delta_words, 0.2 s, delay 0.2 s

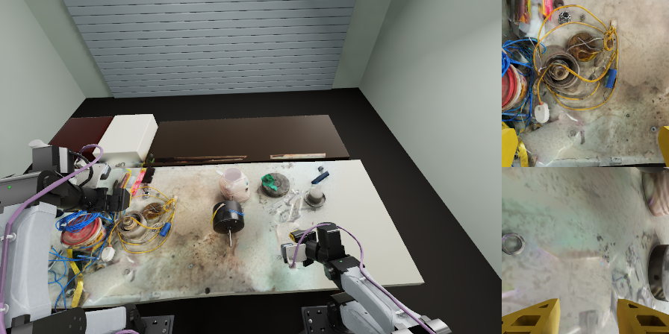R 140 781 330, -54 63 55, -9 -70 71, 34. L -419 531 346, -3 88 47, 100 2 4, 93. Camera 847, -1 75 67, 100 1 0

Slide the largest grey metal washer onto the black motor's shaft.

R right 24 down 5 away 5 tipnear 25 cw 7 tipleft 13 open 10
